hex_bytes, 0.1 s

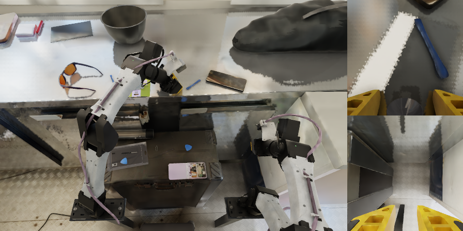R 354 727 345, -3 86 50, 100 0 5, 20. L 18 607 579, 68 67 29, 42 -4 -91, 51. Camera 859, 0 83 56, 100 -1 0

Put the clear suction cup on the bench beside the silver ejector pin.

800800800800800800C8580080080080080080087A
